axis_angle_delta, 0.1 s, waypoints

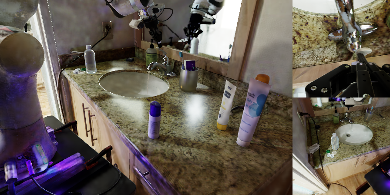R 748 119 169, 36 -19 -91, 44 90 -1, 0. Camera -98 -572 379, 66 61 -44, 69 -73 1

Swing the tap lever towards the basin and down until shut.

position: -1.7 -0.3 -1.9; rotation: 0.42 -0.90 -0.06 0.6; gripper: 0.0
